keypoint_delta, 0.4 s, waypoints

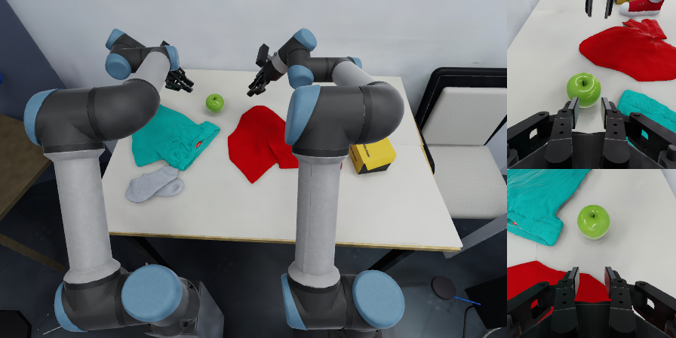R -6 810 883, -61 79 7, 16 3 99, 32. L -254 806 900, 75 67 -3, 0 -5 -100, 28. Camera 953, 0 84 54, 100 0 0

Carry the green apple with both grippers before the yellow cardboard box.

R461503543497492484478489471 L479509508500501509498502500
